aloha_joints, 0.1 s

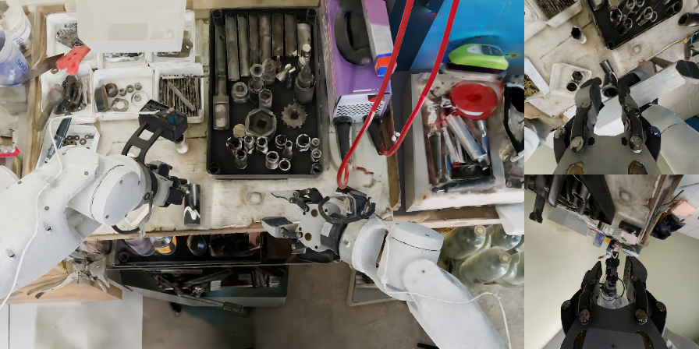R joints -63 -61 60 -115 111 38 -41, 438 -1 123, 47 76 -46, -86 26 -45, 39. L joints -28 -42 25 -99 -26 14 -52, 472 161 146, 24 -30 -92, -47 -87 17, 27. Camera 191 27 1166, 28 -1 -96, -4 -100 0
[-0.488, -0.729, 0.444, -1.735, -0.455, 0.246, -0.914, 0.22, -1.103, -1.058, 1.052, -2.009, 1.929, 0.671, -0.710, 0.32]

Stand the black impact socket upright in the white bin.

[-0.480, -0.842, 0.495, -1.485, -0.377, -0.023, -1.079, 0.10, -1.060, -1.011, 1.091, -2.021, 2.161, 0.636, -1.000, 0.33]
